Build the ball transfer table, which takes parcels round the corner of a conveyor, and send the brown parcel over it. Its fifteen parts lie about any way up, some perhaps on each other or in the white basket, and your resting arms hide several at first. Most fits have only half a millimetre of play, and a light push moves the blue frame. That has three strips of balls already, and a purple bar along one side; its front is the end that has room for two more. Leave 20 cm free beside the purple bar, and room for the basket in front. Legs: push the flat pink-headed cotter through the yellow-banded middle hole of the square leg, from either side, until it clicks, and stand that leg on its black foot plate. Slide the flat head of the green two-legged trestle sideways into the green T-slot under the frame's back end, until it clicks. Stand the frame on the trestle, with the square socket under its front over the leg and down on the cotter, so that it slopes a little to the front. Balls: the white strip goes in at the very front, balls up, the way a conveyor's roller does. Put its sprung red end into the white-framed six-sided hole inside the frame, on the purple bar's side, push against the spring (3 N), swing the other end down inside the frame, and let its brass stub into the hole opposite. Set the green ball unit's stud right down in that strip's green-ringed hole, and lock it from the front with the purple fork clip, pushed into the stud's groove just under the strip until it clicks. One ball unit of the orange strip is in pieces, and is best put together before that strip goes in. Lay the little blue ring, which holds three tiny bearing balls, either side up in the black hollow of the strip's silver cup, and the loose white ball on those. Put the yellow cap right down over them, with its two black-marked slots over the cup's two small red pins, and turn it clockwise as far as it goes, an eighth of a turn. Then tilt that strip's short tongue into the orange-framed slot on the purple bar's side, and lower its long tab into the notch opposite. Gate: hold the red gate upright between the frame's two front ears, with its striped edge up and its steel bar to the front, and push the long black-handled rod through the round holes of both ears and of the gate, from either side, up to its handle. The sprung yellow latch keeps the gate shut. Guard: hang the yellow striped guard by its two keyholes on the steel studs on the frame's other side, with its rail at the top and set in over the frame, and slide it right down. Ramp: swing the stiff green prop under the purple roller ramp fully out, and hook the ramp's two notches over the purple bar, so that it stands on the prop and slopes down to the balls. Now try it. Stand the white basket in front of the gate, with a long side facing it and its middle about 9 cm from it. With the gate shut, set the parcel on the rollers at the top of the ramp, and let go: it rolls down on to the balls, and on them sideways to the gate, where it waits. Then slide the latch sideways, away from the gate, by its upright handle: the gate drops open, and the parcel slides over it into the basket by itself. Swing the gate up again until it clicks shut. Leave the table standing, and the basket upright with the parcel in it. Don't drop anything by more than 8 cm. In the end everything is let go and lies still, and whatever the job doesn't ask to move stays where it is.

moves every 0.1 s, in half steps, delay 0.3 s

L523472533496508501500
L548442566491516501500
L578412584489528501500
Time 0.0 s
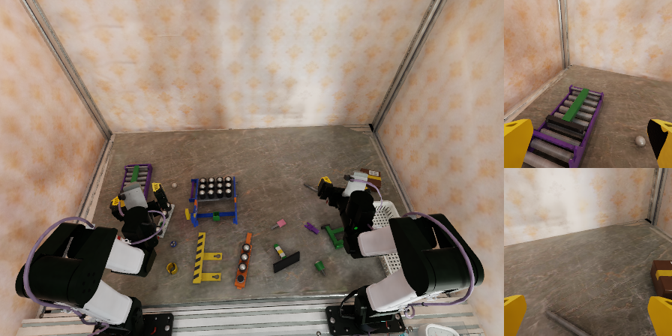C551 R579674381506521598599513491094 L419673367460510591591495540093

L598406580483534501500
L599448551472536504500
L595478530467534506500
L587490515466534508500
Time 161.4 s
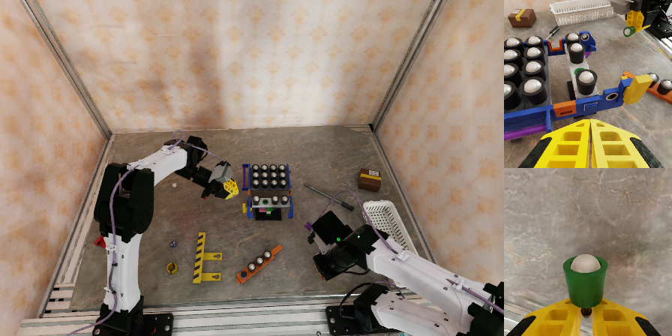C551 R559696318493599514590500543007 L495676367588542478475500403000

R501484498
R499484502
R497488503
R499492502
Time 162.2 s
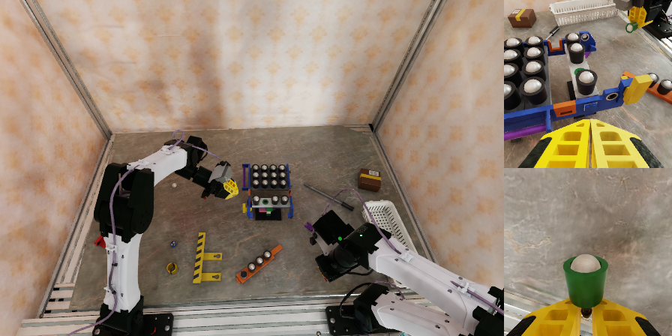C551 R561695316496599511590499543007 L495676367588542478475500403000

R474484515503494511494 L511472499499502502540
R452470531503486522494 L522446497499504504540
R442464536504484527494 L527430496499504504526
R435466540503480530494 L532416491500504506500
R428468542506476535494 L530414484497502510500
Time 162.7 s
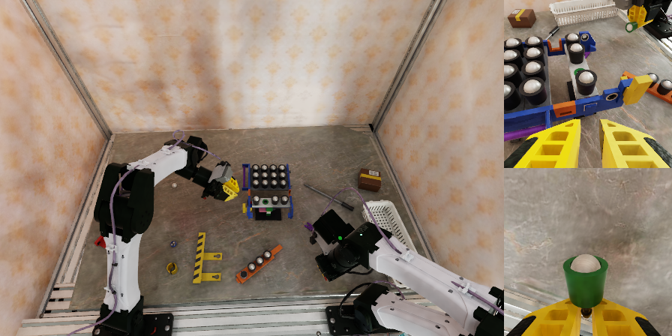C551 R559692318493599513589501545007 L496675367588542477474500403039

R432470543508478534494 L526420483496502511500
R425468552511474537494 L538434474498504514500
R421464557515472538494 L545454464498504518500
R429468553514476536494 L540472467498504518500
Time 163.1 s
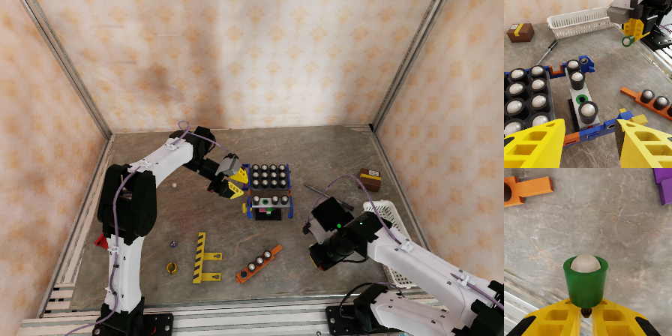C551 R551687323480597512585511552007 L503664366587542474470502405041

R427464557518474537494 L523480482499500516500
R424460562521472540494 L502482501503496511500
R434466555518476535494 L491484510503494509500
R431462560524472537494 L489486509504494508500
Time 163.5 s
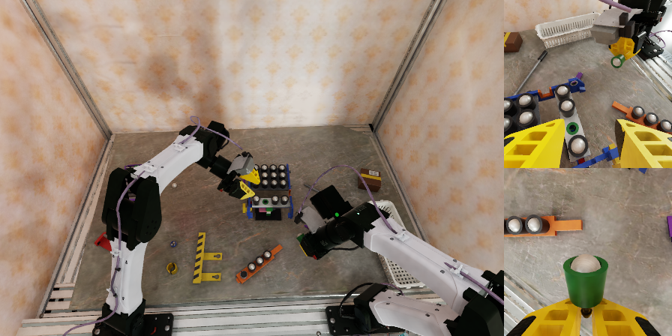C551 R544683328467593514578519560007 L510660360583545469465499406041

R427458565527468540494 L489484509504494508500
R422456574532466544494 L489484509504494508500
R421452578536464545494 L491484508505496506500
R425452577540462544494 L492486506
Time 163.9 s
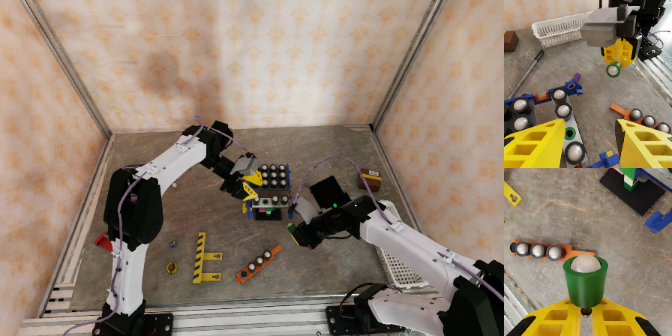C551 R537679335454587515568524569007 L511660359582547468465497406041

R431452572541462542494 L495494503
R444458558537470537494
R451462549535472534494
R454466544534474532494
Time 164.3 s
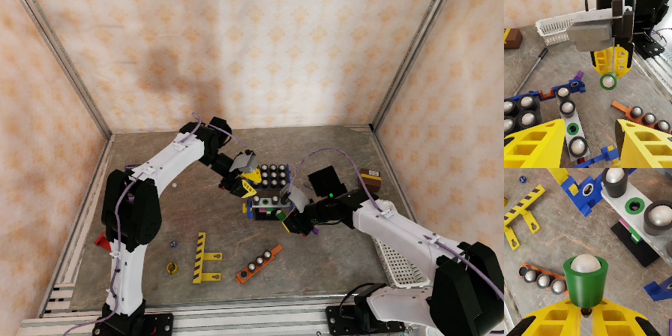C551 R528675345437576518552524582007 L510658360582550471467499405041

R459472544531476529494
R465476537526478525494
R471478533526480525494
R472476529526480523494
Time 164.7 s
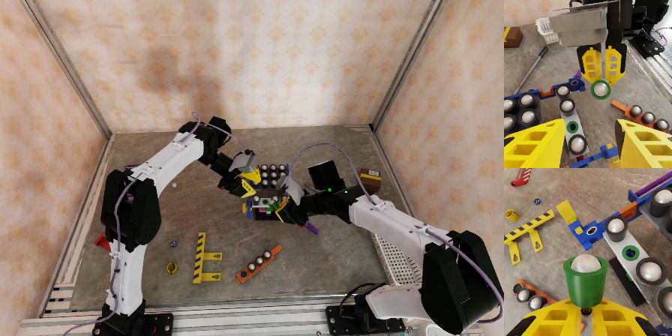C551 R523672351428566520542519589007 L510658360582550471468498405041

R474478529526480523494
R474482528524480522494
R477486526524482522494
R479486521521484519494
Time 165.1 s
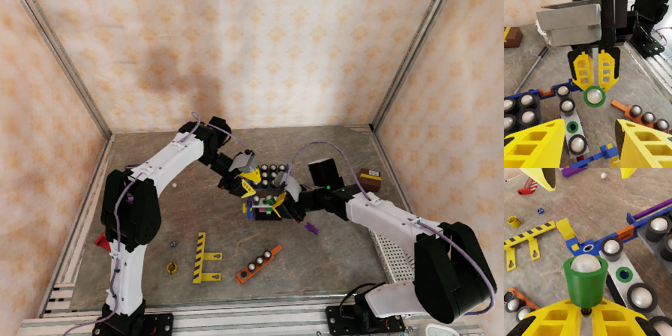C551 R521671354423561520536515592007 L510658360582550471468498405041

R481486513516486516494
R486492506511490512494
R490494505507492511494
R490494505507492511494
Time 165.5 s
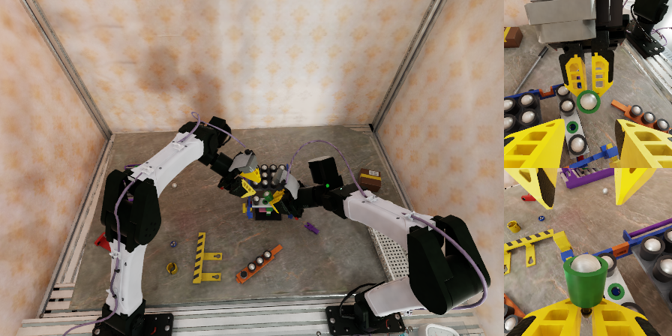C551 R519670357419555520530509595007 L510658360582550471468498405041

R490496505507492511494
R492498504506494508494
R495498503505496506494
hold
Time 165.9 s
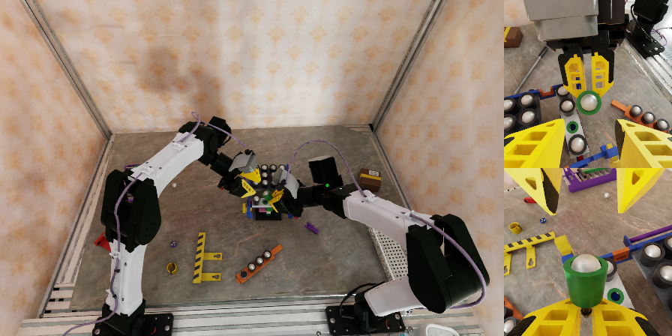C551 R519669357417553520528508596007 L510658360582550471468498405041

R501506498
R501508496
R503510497
R503506497
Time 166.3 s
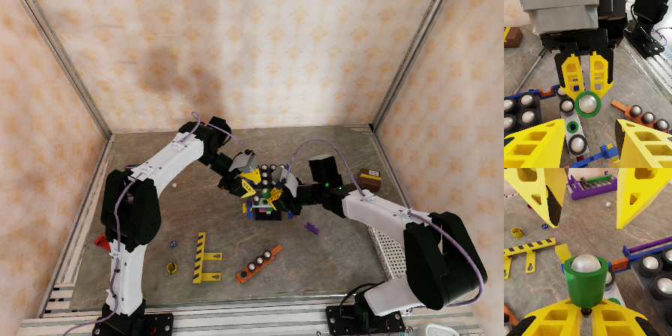C551 R518668358415549519525506597007 L510658360582550471468498405041

R501504498
R501504498
hold
hold
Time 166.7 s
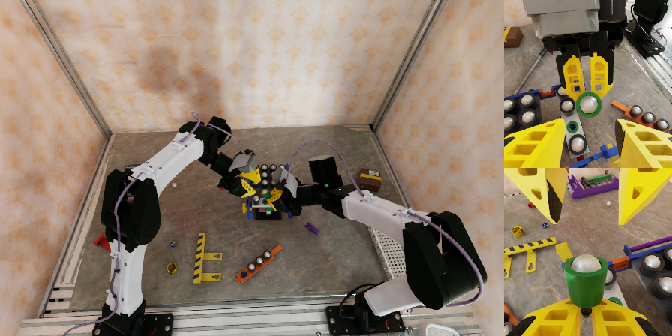C551 R518669358415549519525506597007 L510658360582550471468498405041

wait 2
L507504498
L512508495
L516512495
L516516495
L520516490
L520514490
L517508493
L513504494
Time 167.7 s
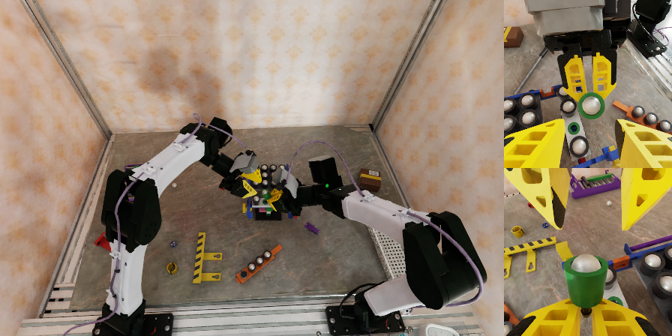C551 R518669358415549519525507597007 L511659360582550471468498405041

L508502496
L506502495
L506502494
L504502493
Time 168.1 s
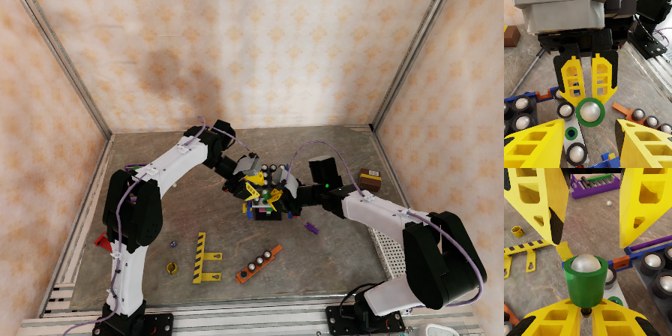C551 R518669358415549519525507597007 L513660360582550471468497405041

L504500495
L501494496
L500492500
L500492500
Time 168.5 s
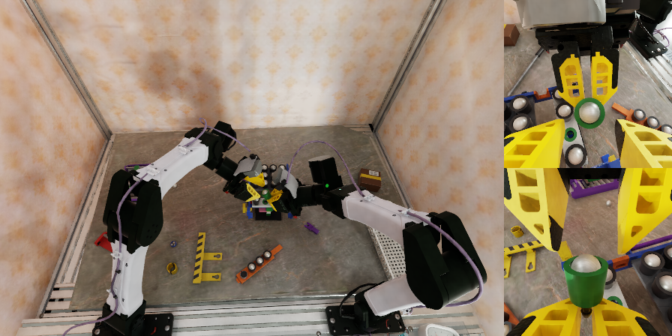C551 R518669358415550519526506596007 L513662359582550470468496405041

L500494500
hold
hold
L504504499
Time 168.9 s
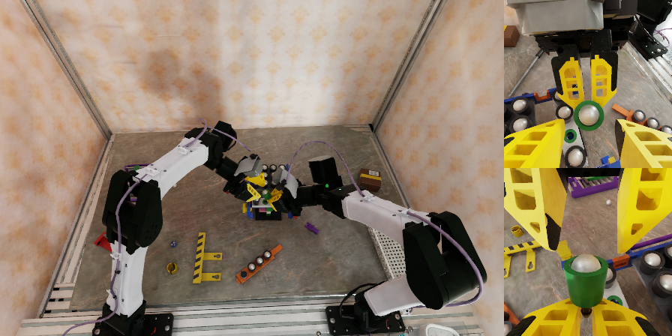C551 R518669358415550519526507596007 L514661359582550471468497405041

L509506497
L512510495
L509510497
L506506500
L501504504
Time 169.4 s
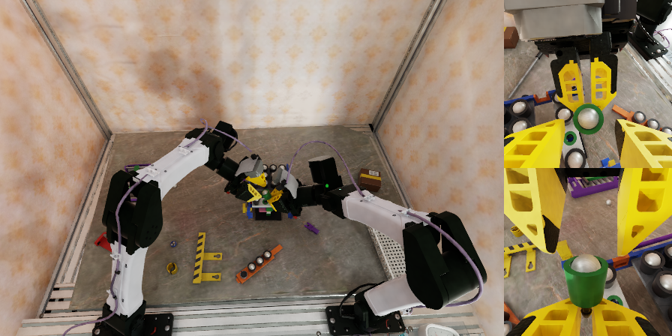C551 R518669358415550519526507596007 L515661358582549471468497405041

L499504504
L499504502
L499504502
L499504502
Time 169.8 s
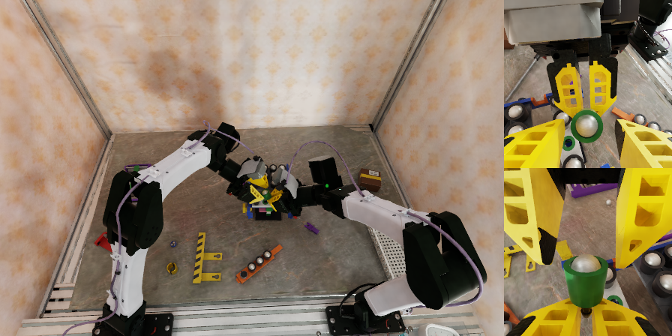C551 R518669358415550519526507596007 L516661358582549470467497405041

hold
L504504499
L509508497
L514508494
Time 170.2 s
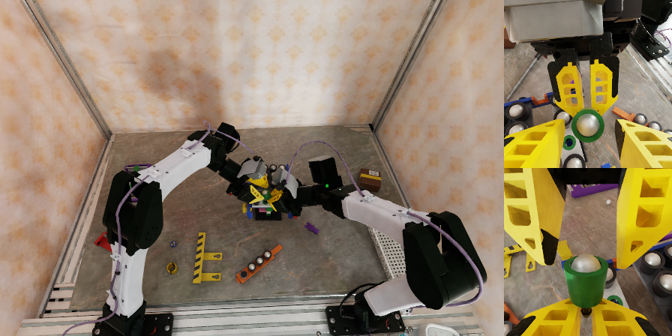C551 R518669358415550519526507596007 L516662358582550471468498405041

L512506495
L508502501
L503500503
hold
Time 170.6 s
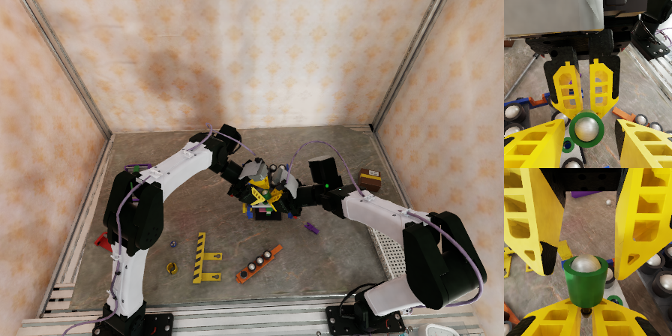C551 R518669358415550519526507596007 L517663357581550470468497405041

hold
L499500502500502500460
L500500500500502500460
L500498500500502500476
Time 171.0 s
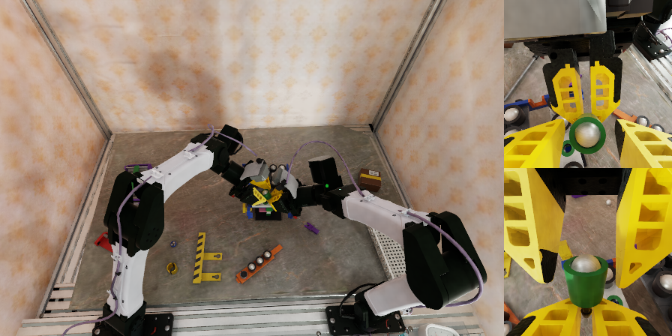C551 R518669358415550519526507596007 L518663357582550471468497405041

L500498500500502500476
L500498500500502500476
hold
hold
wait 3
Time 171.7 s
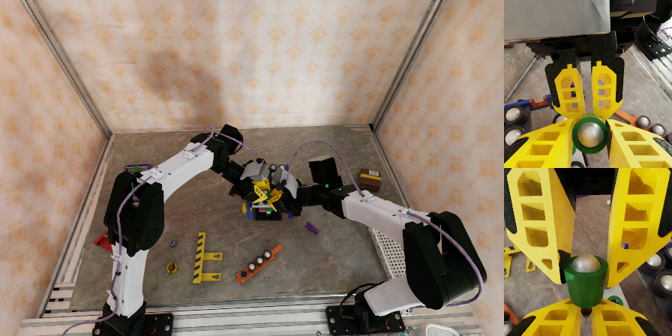C551 R518669358415550519525506597007 L518663358581550471468498405025

R503504499
R503504499
R503504499
R501504498
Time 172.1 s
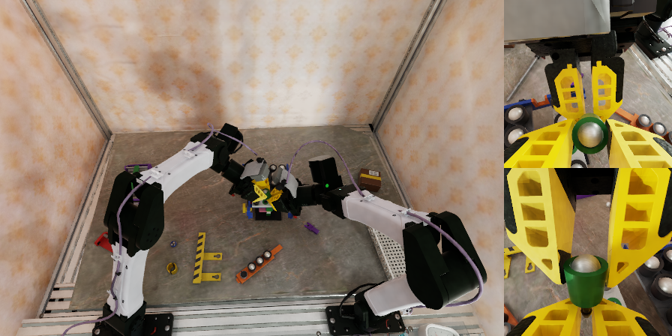C551 R518669358415549519525506597007 L518663358581551472468499405025

R501504498
hold
hold
R502500501500500500514
R502498501500500500514
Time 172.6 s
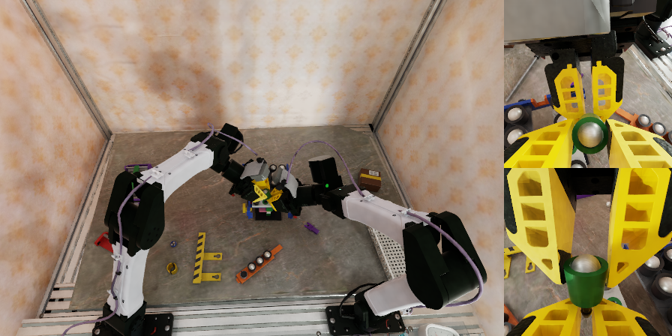C551 R518669358415549519525506596007 L518663358581551471467498405025

R509492499502500501511
R515482500 L501502504
R523474501505498504500 L500504506
R526466498509498505500 L500504506
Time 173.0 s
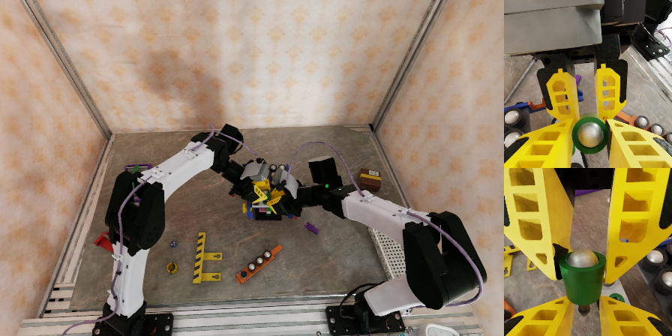C551 R518670357416551518526508596020 L518663357581549470466498406025

R518460497511496506500 L500504506
R513452494514494509500 L500504506
R508452494512492510500 L500504506
R510452495512492510500 L501504504
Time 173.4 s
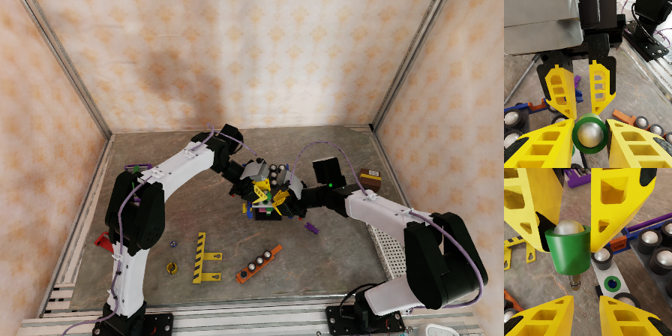C551 R523671357418554519529511595020 L518662357582549469466498406025

R508452496512492510500 L501504504
R506448495513492511500 L501504504
R505444497515492511500 L499504504
R502442501515492513500 L499504504
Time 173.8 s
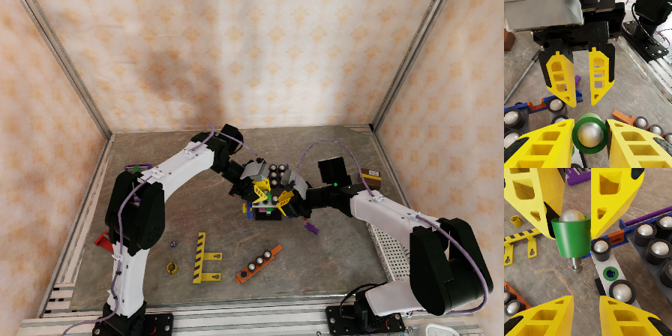C551 R526671356419555519530511595020 L518662357582549469466497406025

R497446503515492513500
R492448504515492513500
R489448507517492512500
R489446507517492512500
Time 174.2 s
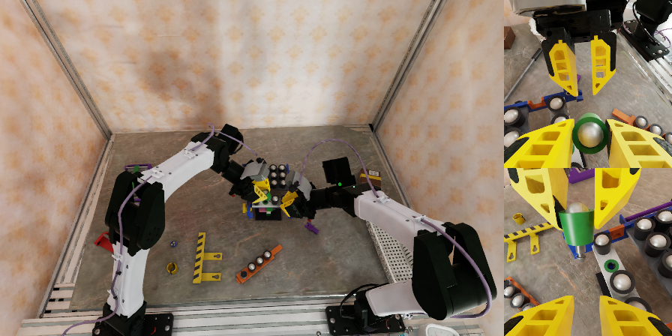C551 R528670355419556518530512595020 L518663357581550470467497406025

R489446509517492512500
R491454508515494511500
R494470505510496507500
R497488503505498504500
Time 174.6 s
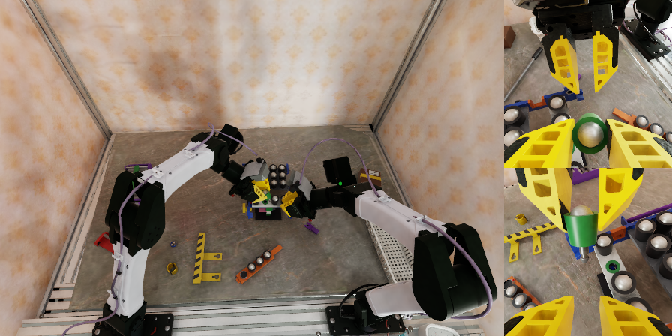C551 R528668355418554518528511595020 L518663357581550470467497406025

R498496506
R500498506
R500498506
R500498506
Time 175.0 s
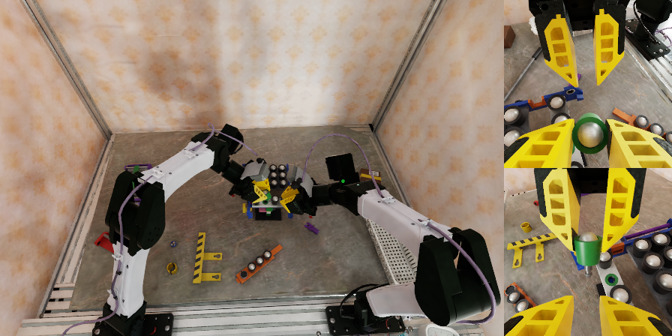C551 R527664355415550518525508596020 L518663357581550470467497406025

R499500504
hold
hold
hold
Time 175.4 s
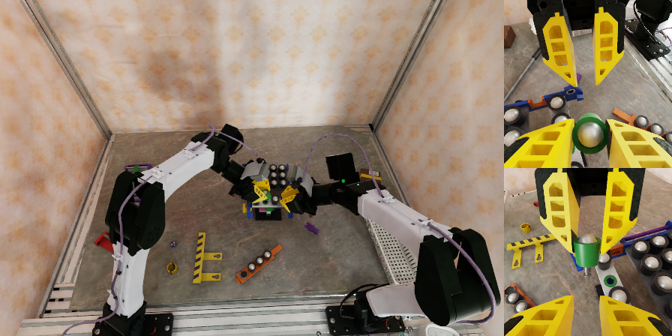C551 R527663355415550519525507596020 L518663357581550470467497406025

hold
R500504500
R500504500
hold
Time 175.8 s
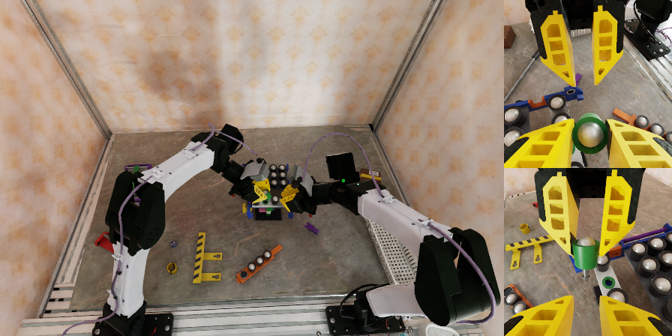C551 R527663356415549519525506597020 L518663357581550470467497406025

R500504500
R520512502493512489518 L503504505505490512490
R540518506488522477518 L505508512509482524490
R560532504483532467510 L504508514512474533490
R574538498479536462500 L503504511513472538490
R581552488477538461500 L498496512514468540490
R585562483474538458500 L494488513518466542490
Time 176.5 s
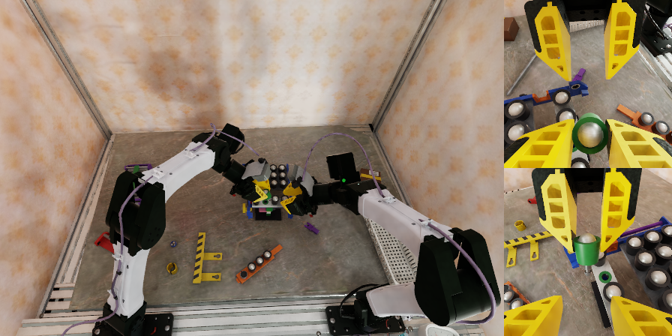C551 R529665357418553522530506595037 L518665359579556474471497404025

R588574475474538458500 L493480517521466538490
R588584467472536457500 L491474520522466536490
R572578464473530466500 L490468518519472527490
R572582460473528466500 L486476517517474526490
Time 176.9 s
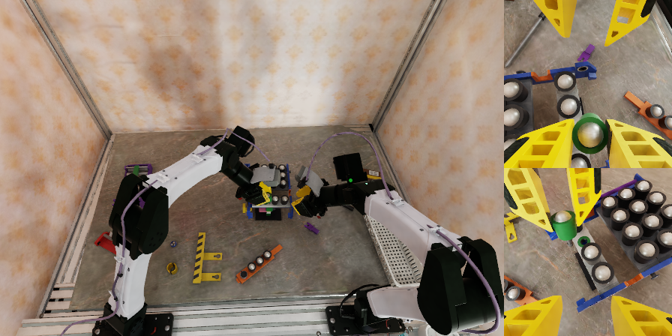C551 R540670358435569532547504588037 L520671360566574487484496401025

R570582457475526467500 L484486512513476525490
R571580455476526469500 L486492506511478525490
R565574456477522472500 L487498502509484518490
R555564459481520475500 L487502502506488513490
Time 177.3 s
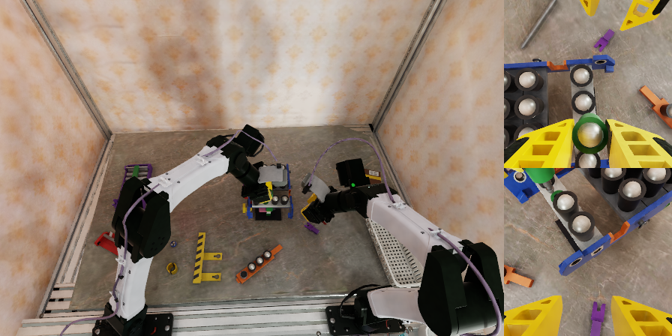C551 R549679356450580533558503581037 L520671363556583499495503400025

R546556460484516478500 L487504502504490508490
R541550463485514482500 L487506500503492505490
R538544468486514485500 L490508499503494503490
R532536472490512486500 L492508498503496503490
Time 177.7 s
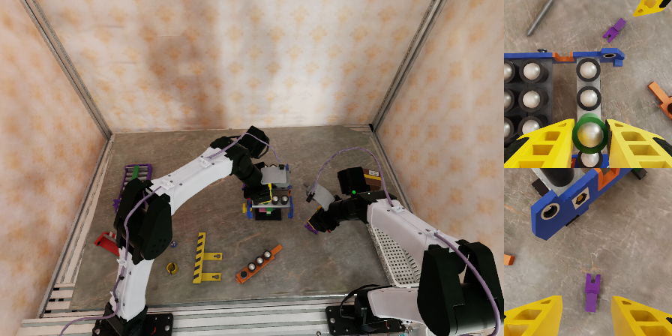C551 R556687353461587531564501576037 L520672364551586504499506400025

R527534473489510488500 L492506499503496503490
R527534475489510488500 L494504500504496501490
R526532477491510489500 L494506500
R527534475491510489500 L494508500
